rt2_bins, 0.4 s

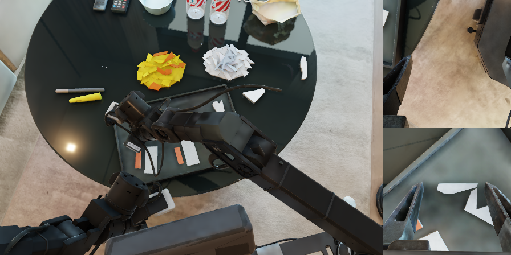R 418 93 25, 35 41 -84, 77 -64 0, 67. L 174 91 102, 7 -34 -94, -98 -20 0, 99. Camera 103 6 819, 34 -9 -94, -25 -97 0

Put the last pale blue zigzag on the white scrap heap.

0 128 130 122 129 127 128 226 128 128 128 128 128 128 1
